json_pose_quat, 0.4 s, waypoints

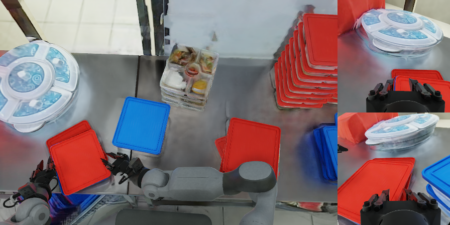R 428 257 59, 39 77 -50, 81 -55 -20, 32. L 381 470 124, 75 30 -58, 48 -86 18, 35. Camera 117 -35 1261, 41 3 -91, 7 -100 0
{"right": {"position": [0.428, 0.257, 0.059], "rotation": [0.308, -0.788, -0.363, -0.391], "gripper": 0.032}, "left": {"position": [0.381, 0.470, 0.124], "rotation": [0.036, -0.850, -0.264, -0.454], "gripper": 0.035}}

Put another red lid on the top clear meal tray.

{"right": {"position": [0.428, 0.258, 0.055], "rotation": [0.307, -0.788, -0.364, -0.391], "gripper": 0.031}, "left": {"position": [0.379, 0.471, 0.096], "rotation": [0.039, -0.852, -0.264, -0.451], "gripper": 0.034}}
